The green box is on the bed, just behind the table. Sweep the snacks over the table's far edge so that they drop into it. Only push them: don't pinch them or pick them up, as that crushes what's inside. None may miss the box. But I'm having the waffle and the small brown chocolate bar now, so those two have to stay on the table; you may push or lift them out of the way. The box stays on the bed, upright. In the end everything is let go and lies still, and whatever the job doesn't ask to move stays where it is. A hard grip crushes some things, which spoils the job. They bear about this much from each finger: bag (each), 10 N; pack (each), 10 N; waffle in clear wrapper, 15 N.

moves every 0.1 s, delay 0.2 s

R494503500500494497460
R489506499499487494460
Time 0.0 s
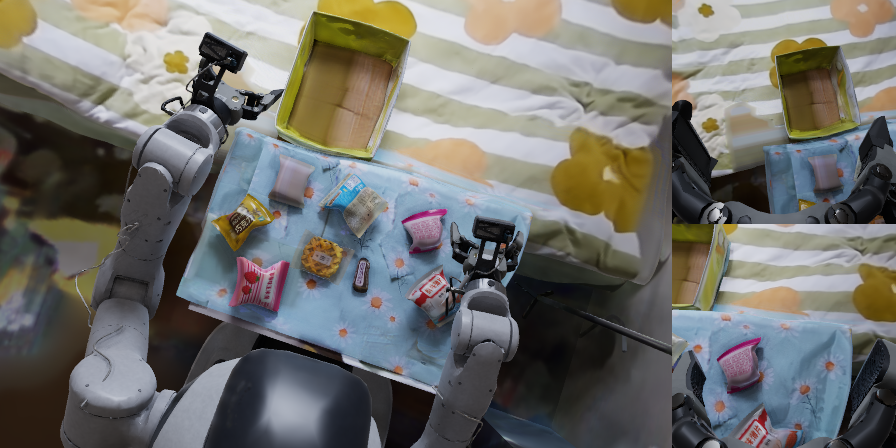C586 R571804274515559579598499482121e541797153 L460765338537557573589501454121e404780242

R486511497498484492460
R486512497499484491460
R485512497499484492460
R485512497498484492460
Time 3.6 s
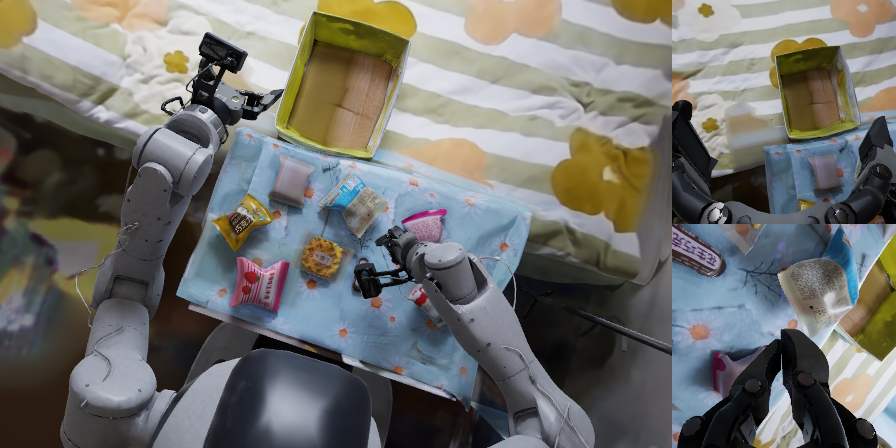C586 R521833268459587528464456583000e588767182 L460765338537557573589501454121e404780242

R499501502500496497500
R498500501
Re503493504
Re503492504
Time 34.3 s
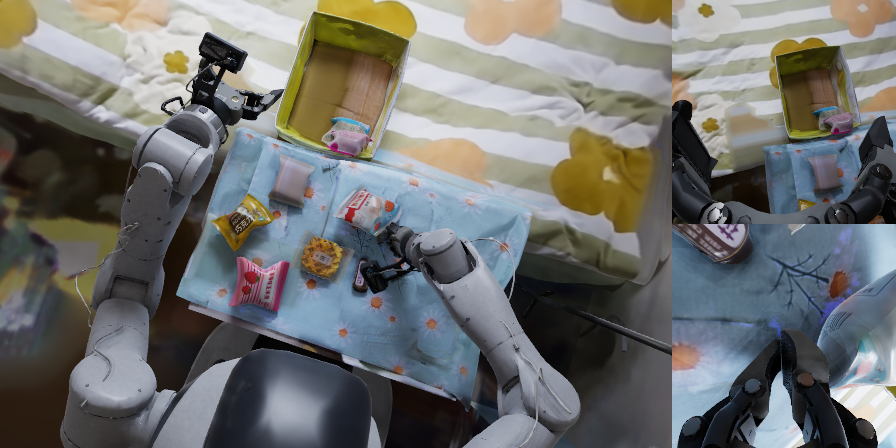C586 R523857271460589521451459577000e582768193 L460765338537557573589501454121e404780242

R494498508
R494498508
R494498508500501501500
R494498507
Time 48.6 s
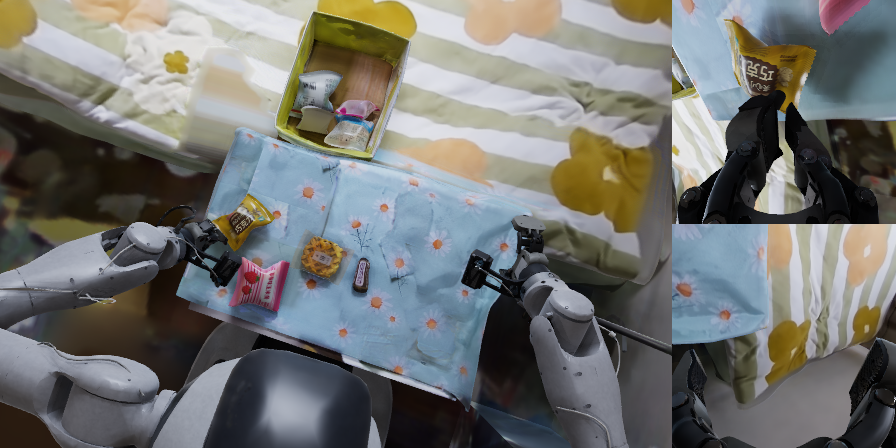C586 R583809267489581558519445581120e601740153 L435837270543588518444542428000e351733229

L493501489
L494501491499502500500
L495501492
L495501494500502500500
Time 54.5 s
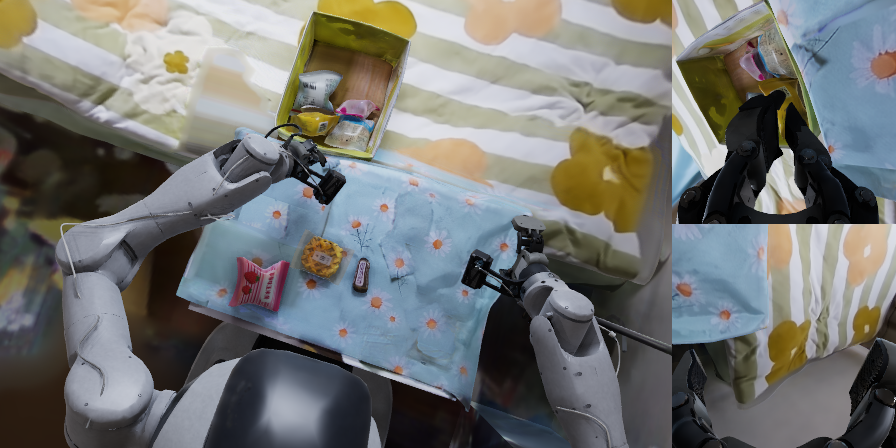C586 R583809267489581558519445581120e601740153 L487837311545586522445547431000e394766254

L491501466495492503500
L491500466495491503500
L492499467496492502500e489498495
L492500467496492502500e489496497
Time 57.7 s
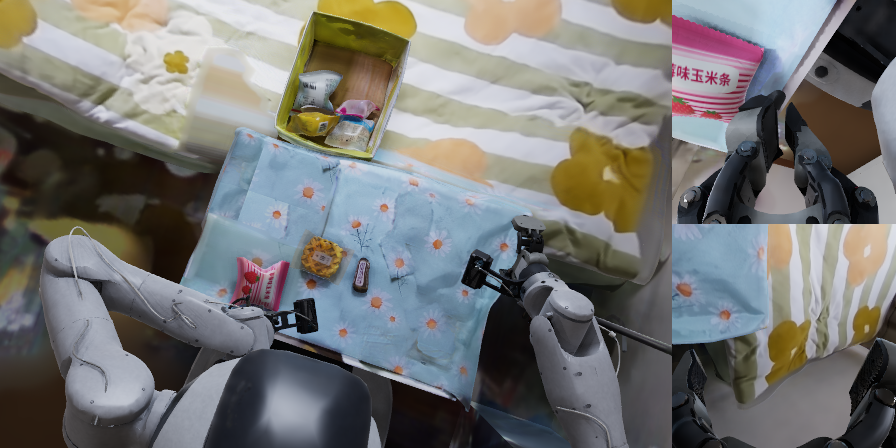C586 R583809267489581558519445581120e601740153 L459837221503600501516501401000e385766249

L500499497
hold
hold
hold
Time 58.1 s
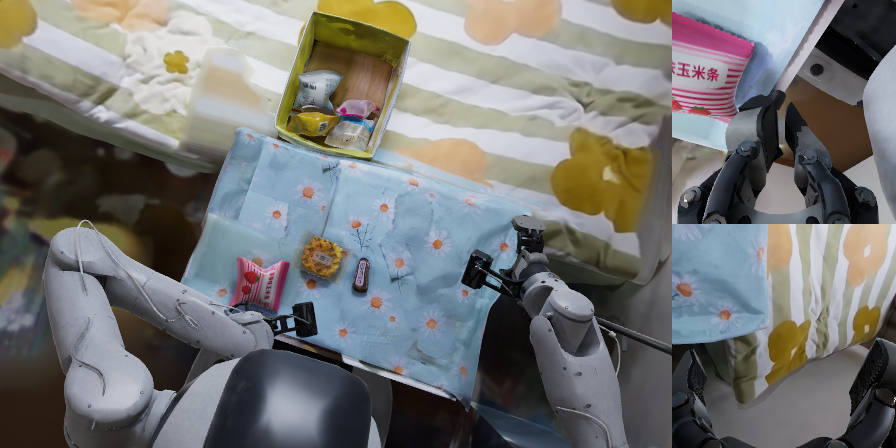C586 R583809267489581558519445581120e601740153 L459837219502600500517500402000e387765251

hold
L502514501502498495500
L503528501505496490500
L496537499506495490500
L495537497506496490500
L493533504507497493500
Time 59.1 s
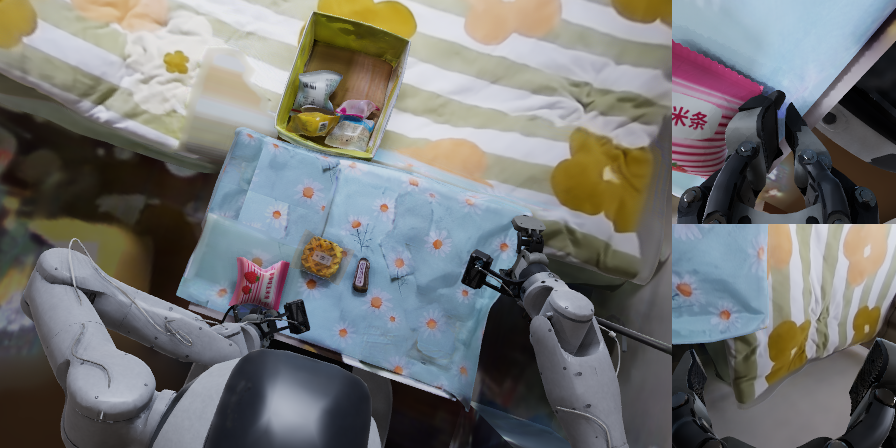C586 R583809267489581558519445581120e601740153 L460855224523596518525512404000e379767243

L489501527512513503500e493491502
L488501525512515503500e490490501
L487502526511515504500
L490501531509516502500
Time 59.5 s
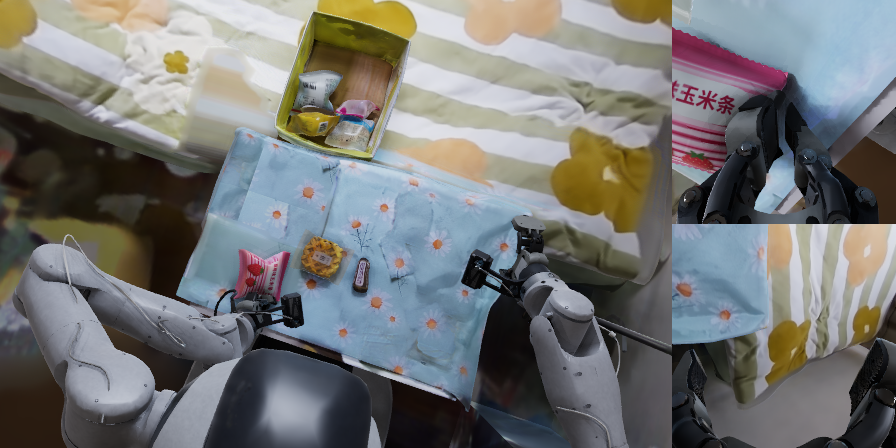C586 R583809267489581558519445581120e601740153 L457856234524593529509528404000e377763245

L492501536507517501500
L493501539505516501500
L496500540504515500500
L500500541503514500500
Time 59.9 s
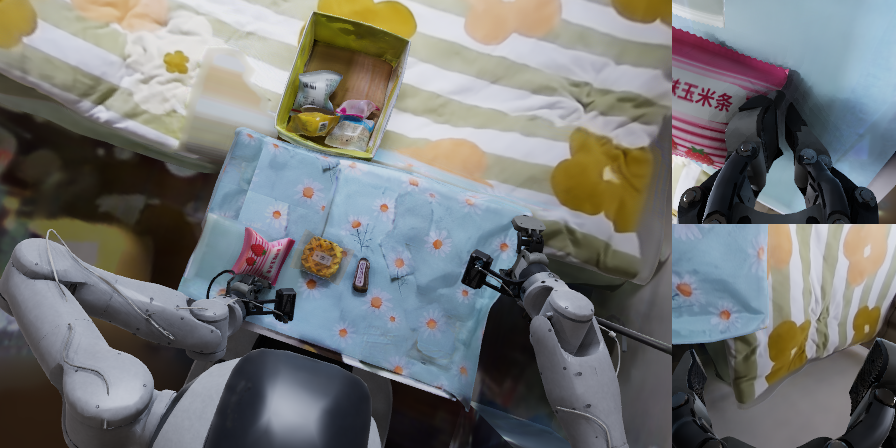C586 R583809267489581558519445581120e601740153 L455856246530590532485538409000e373757247

L502500540502513501500
L506499540502511500500
L509499541502509500500
L511499539501508500500
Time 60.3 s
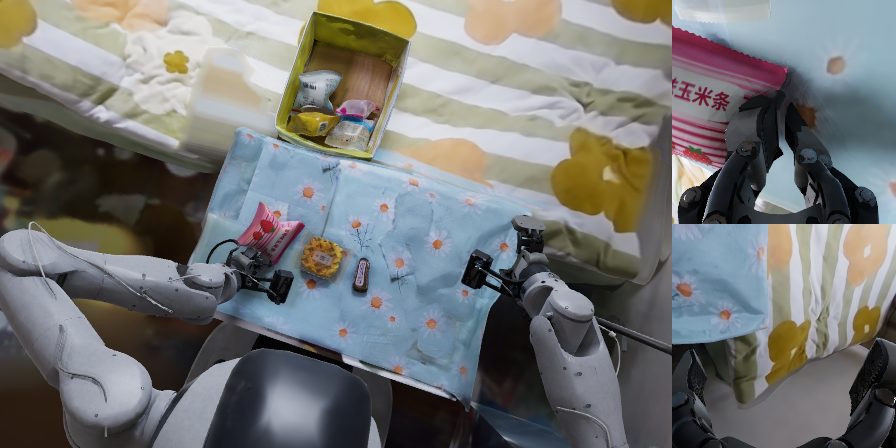C586 R583809267489581558519445581120e601740153 L456856259537589527466540415000e372750250

L514498538501508500500e509501507
L516499537501507500500e511503508
L518499536501505500500
L518499534501505500500
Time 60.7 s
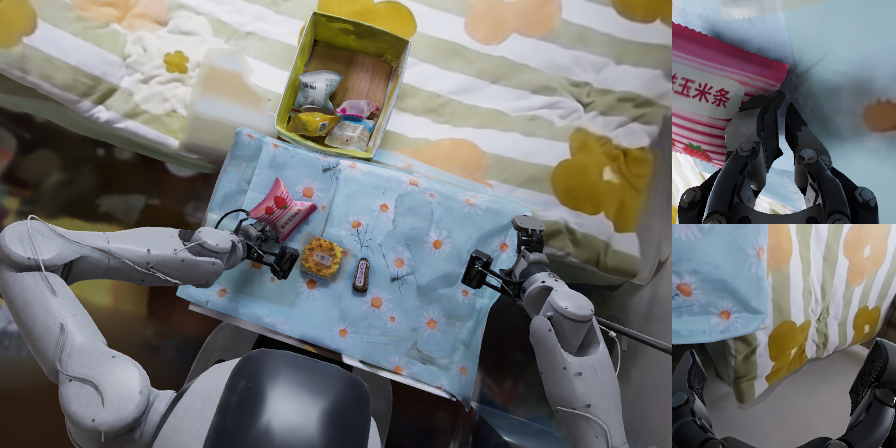C586 R583809267489581558519445581120e601740153 L461856273540589522455540420000e375749254

L520498535502505499500
L520499534501504500500
L521499533501503500500
L522498533
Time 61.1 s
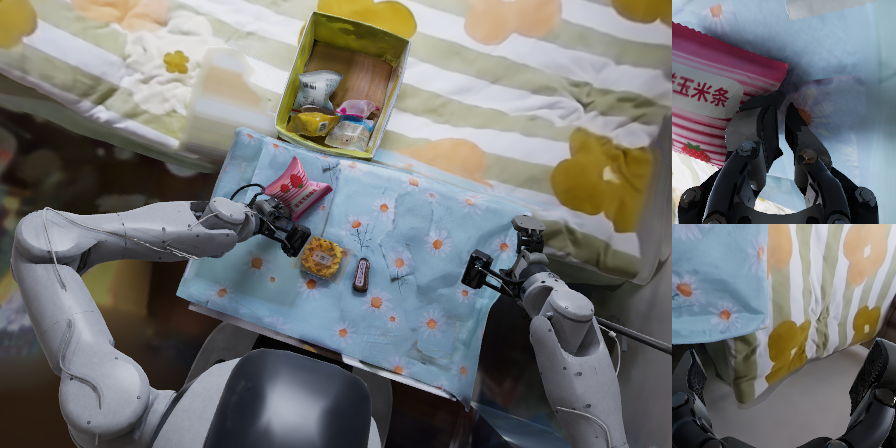C586 R583809267489581558519445581120e601740153 L468857286542589519449540424000e382750258

L522499531501502500500
L523499530
L523499531
L524499530
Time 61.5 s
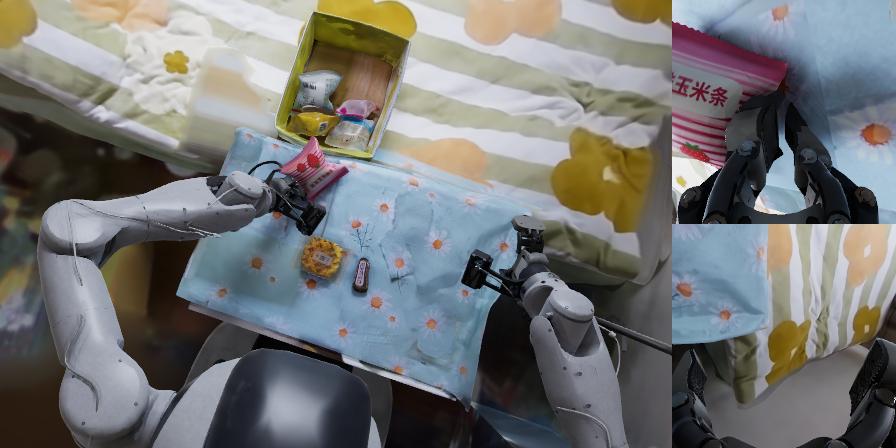C586 R583809267489581558519445581120e601740153 L477857298543589518446541426000e392752263

L524499530
L524499529
L524499530501499499500e531509501
L524498530503499498500e529510499
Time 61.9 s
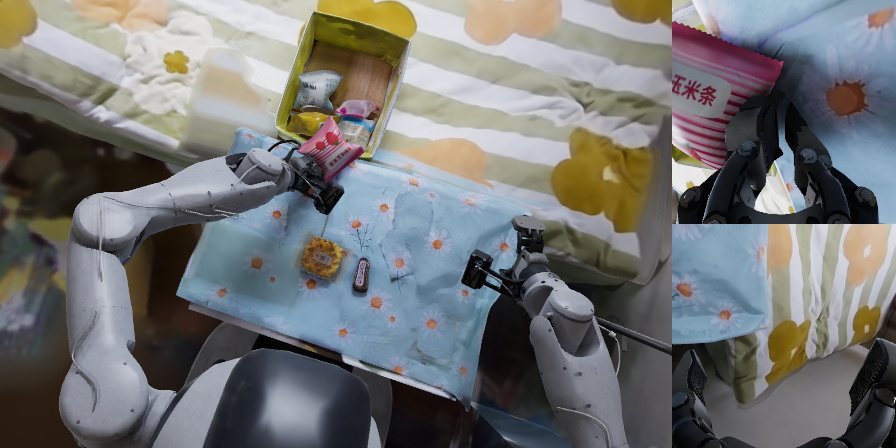C586 R583809267489581558519445581120e601740153 L487857309543589518446541427000e404754265

L523500528504498497500
L522501527505499497500
L522500528505499497500
L506482510503499499500
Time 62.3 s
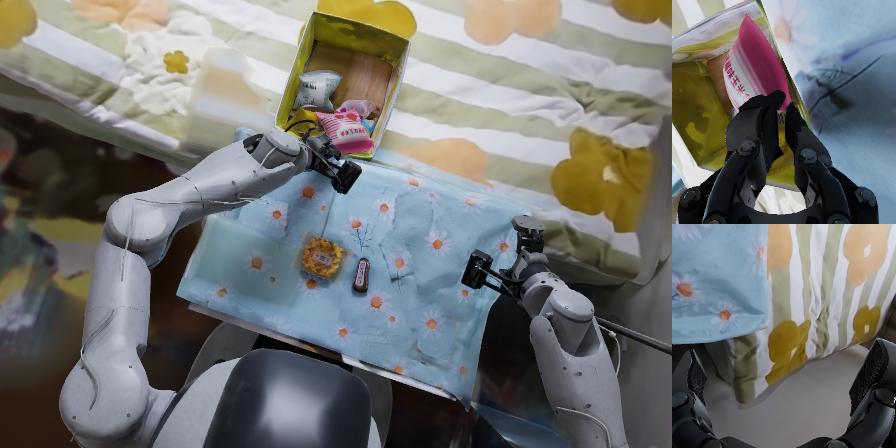C586 R583809267489581558519445581120e601740153 L497856321545586523448546428000e415756266

L491464492
L485453486
L485451484
L492470490
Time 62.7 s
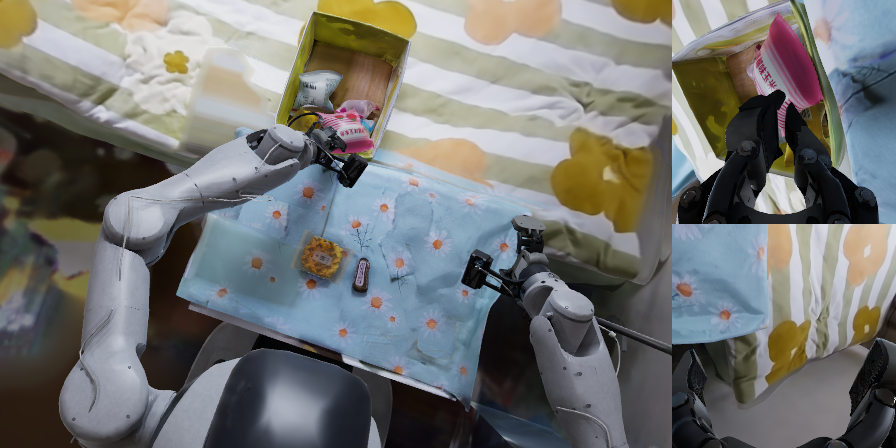C586 R583809267489581558519445581120e601740153 L498847322546585526449549429000e413754267

L498489498
hold
hold
hold
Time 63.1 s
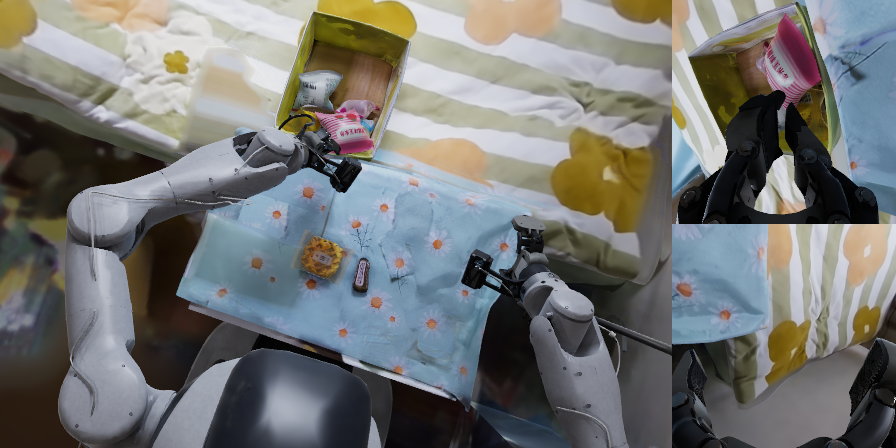C586 R583809267489581558519445581120e601740153 L495837319547584526449550430000e403748268

hold
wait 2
L488491493500500500540
L476483485500500500540
L468476481500500499540
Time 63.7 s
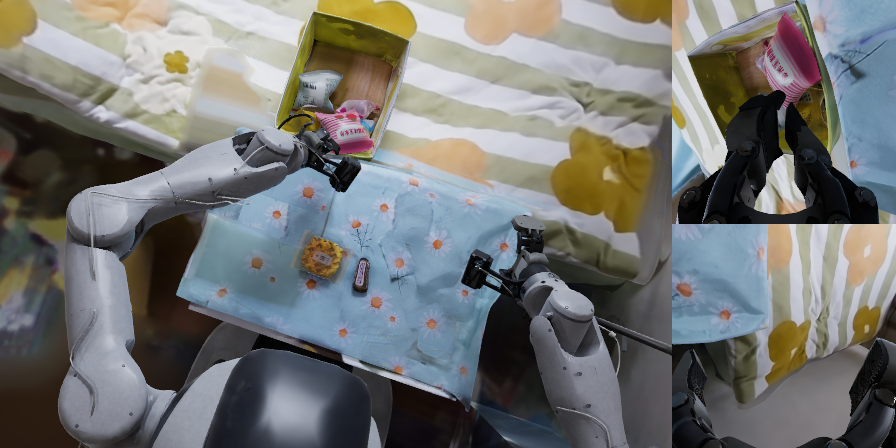C586 R583809267489581558519445581120e601740153 L494837319547585526449550430005e401748267

L467473479500500499540
L466473479501500500540
L466473479501501500540
L467473478500501500540
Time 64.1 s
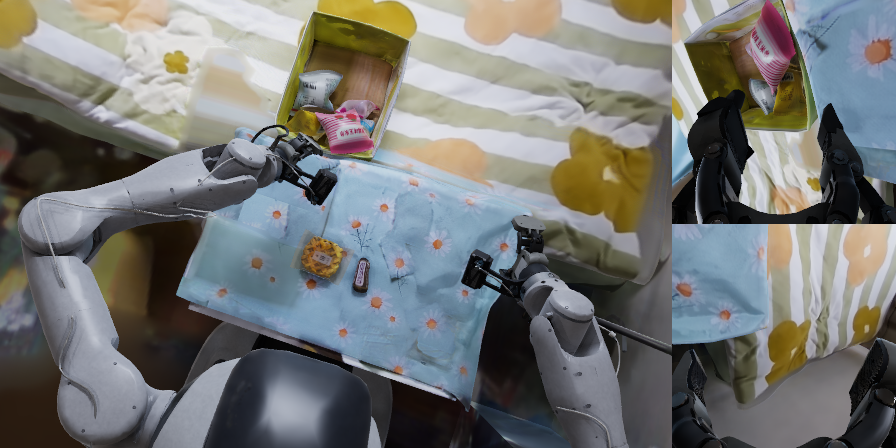C586 R583809267489581558519445581120e601740153 L481828311547584526450550429064e386742264

L467474480500500500535
L481484488500500499520
L494494497500500499507
hold
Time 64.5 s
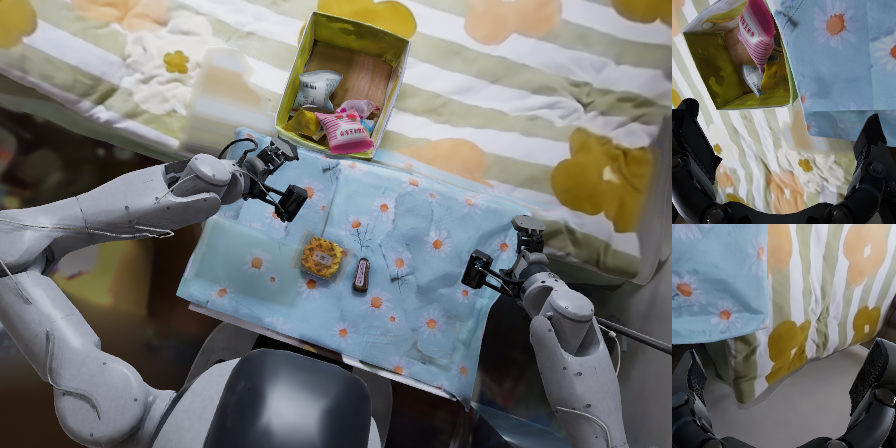C586 R583809267489581558519445581120e601740153 L468819302547585526449549430117e372736257

hold
hold
hold
hold
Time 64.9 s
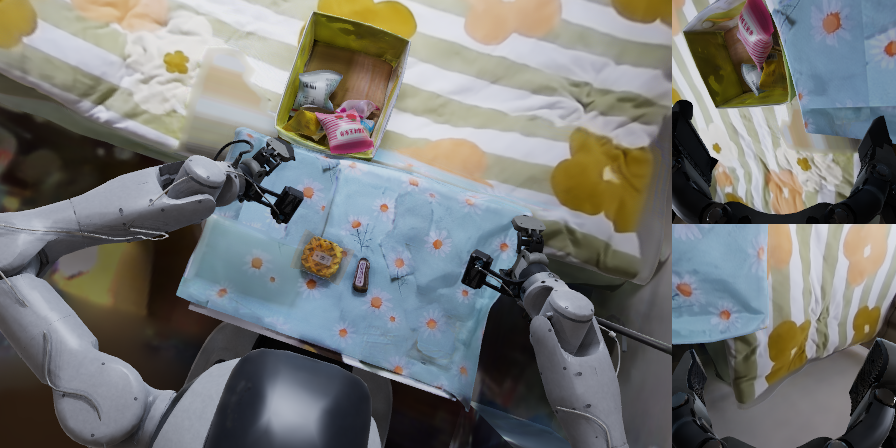C586 R583809267489581558519445581120e601740153 L468818302547584525449550429120e370735255

hold
hold
hold
hold
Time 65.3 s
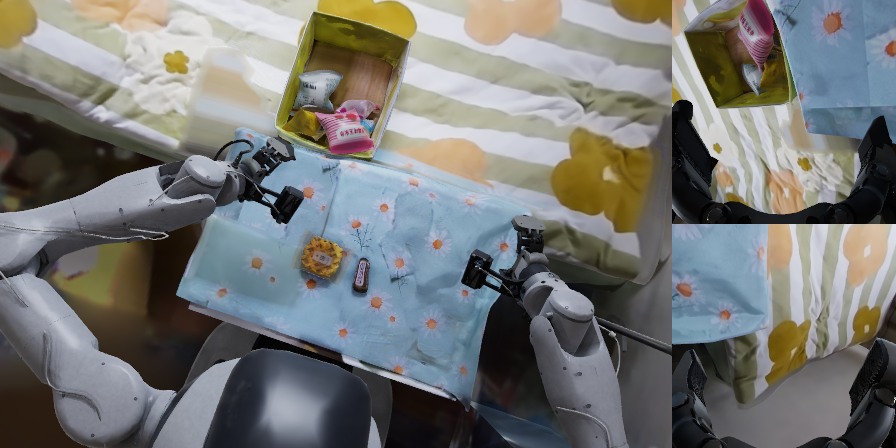C586 R583809267489581558519445581120e601740153 L468818302547584525449550430120e370735255

hold
hold
hold
hold
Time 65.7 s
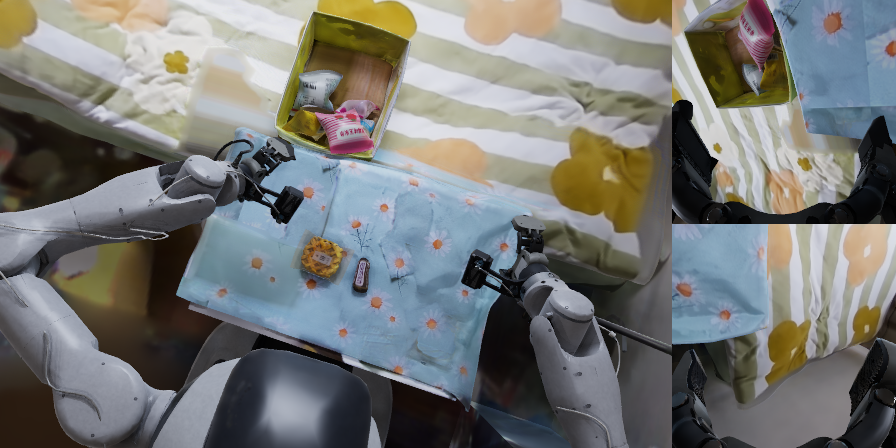C586 R583809267489581558519445581120e601740153 L468818302547584525449550430120e370735255

hold
hold
hold
hold
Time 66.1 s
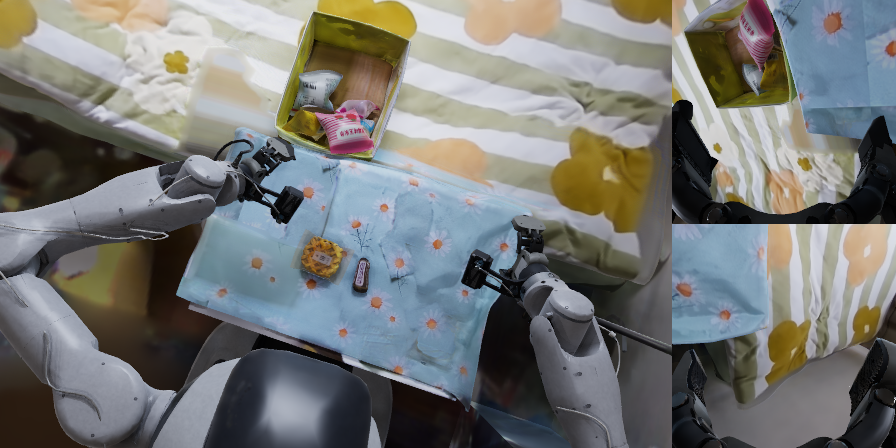C586 R583809267489581558519445581120e601740153 L468818302547584525449550430120e370735255

done
